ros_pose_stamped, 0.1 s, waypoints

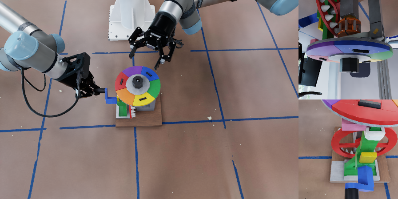R 492 -159 128, 2 50 -87, 100 -4 0, 23. L 499 21 305, 82 -51 -25, 53 85 0, 87. Camera 863 -5 804, -43 7 -90, 7 100 4
right_pose: {position: {x: 0.4918, y: -0.1593, z: 0.1283}, orientation: {x: -0.695, y: -0.670, z: -0.186, w: 0.181}}
right_gripper: {position: 0.0231}
left_pose: {position: {x: 0.4989, y: 0.0211, z: 0.3048}, orientation: {x: 0.216, y: 0.760, z: -0.168, w: 0.589}}
left_gripper: {position: 0.0874}

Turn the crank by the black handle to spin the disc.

right_pose: {position: {x: 0.5060, y: -0.1608, z: 0.1394}, orientation: {x: -0.695, y: -0.670, z: -0.187, w: 0.181}}
right_gripper: {position: 0.0008}
left_pose: {position: {x: 0.4992, y: 0.0214, z: 0.3044}, orientation: {x: 0.220, y: 0.762, z: -0.168, w: 0.586}}
left_gripper: {position: 0.0873}
